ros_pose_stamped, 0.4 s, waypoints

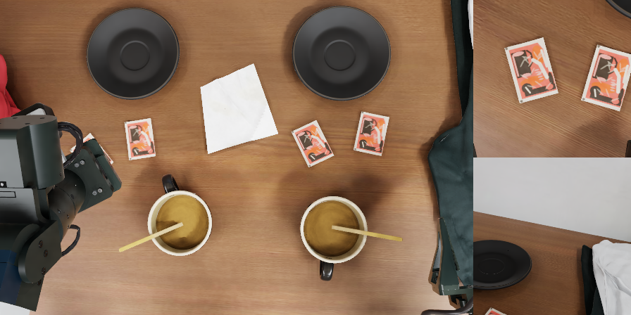R 241 -221 196, 98 15 -9, 16 -97 16, 91. L 303 281 153, 36 19 -91, 46 -89 0, 70. Camera 265 32 718, 10 7 -99, 1 -100 -6
right_pose: {position: {x: 0.2409, y: -0.2206, z: 0.1957}, orientation: {x: 0.729, y: 0.115, z: 0.675, w: 0.004}}
right_gripper: {position: 0.0914}
left_pose: {position: {x: 0.3031, y: 0.2813, z: 0.1530}, orientation: {x: -0.951, y: -0.229, z: -0.202, w: 0.051}}
left_gripper: {position: 0.0702}

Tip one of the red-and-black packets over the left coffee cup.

left_pose: {position: {x: 0.3243, y: 0.2865, z: 0.1543}, orientation: {x: -0.950, y: -0.281, z: -0.130, w: 0.042}}
left_gripper: {position: 0.0700}
